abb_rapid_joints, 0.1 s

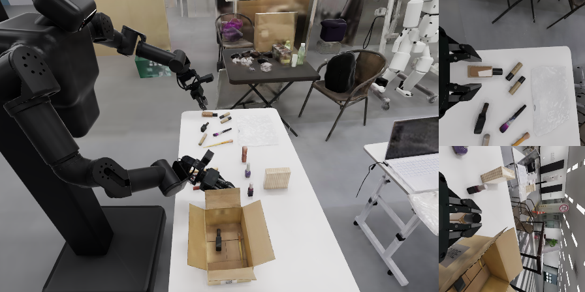R joints -29 -19 68 -65 -56 -19 -59, 542 -163 96, 87 -32 -37, -34 -94 0, 21. L joints -8 64 -24 -79 59 42 -6, 414 513 73, 43 -4 -90, -10 -99 0, 47. Camera 492 -793 860, 0 77 -64, 100 -1 0
T_ROB_R: MoveAbsJ [-28.5,-18.8,67.6,-64.9,-55.6,-18.5,-59.5], vmax, fine, tool0;
T_ROB_R: g_MoveTo 21.1;
T_ROB_L: MoveAbsJ [-8.5,63.9,-23.6,-79.2,58.9,42.3,-6.0], vmax, fine, tool0;
T_ROB_L: g_MoveTo 46.9;

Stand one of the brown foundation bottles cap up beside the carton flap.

T_ROB_R: g_MoveTo 0.0;
T_ROB_L: MoveAbsJ [-9.0,63.7,-23.9,-78.5,58.5,42.5,-6.2], vmax, fine, tool0;
